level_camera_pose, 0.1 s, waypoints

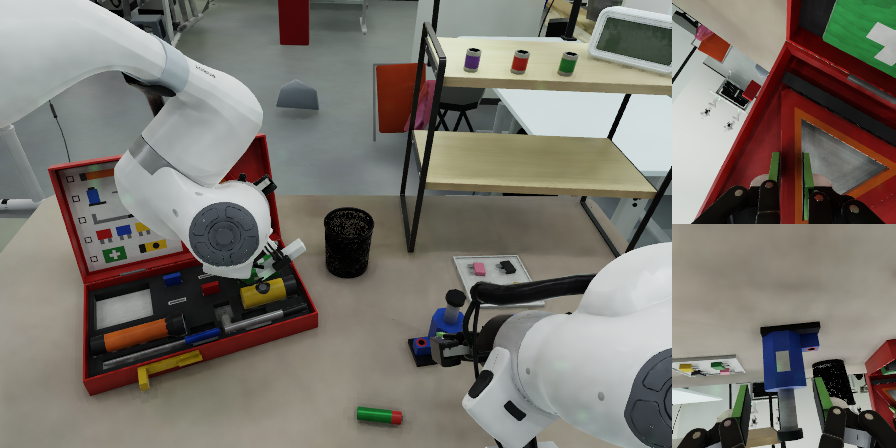R 187 503 406, -14 71 69, -98 -1 -19, 62. L -147 460 660, -12 48 87, -78 50 -38, 18. Camera 582, 2 61 79, 100 -3 0
R547626352486571569402499481062 L463615415488548587422550462018

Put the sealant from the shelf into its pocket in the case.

R547626352486570570402498482062 L463616416490551585422550461000
